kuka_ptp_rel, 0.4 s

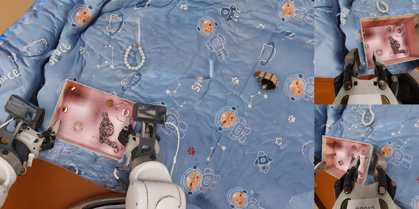R joints -103 -95 61 -109 -92 33 49, 416 -19 69, 74 12 -66, -8 -96 -27, 36. L joints 105 -72 -83 -106 67 -20 -37, 424 186 64, 68 -44 -59, -49 -87 9, 37. Camera 303 9 871, 19 -10 -98, -2 -99 10

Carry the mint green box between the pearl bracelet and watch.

R: PTP_REL {A1 -0.37, A2 0.18, A3 0.26, A4 1.41, A5 1.20, A6 -0.31, A7 -2.23}
R: GRIP(25.6)
L: PTP_REL {A1 -0.20, A2 -0.20, A3 0.44, A4 2.28, A5 0.83, A6 -0.54, A7 2.34}
L: GRIP(20.5)
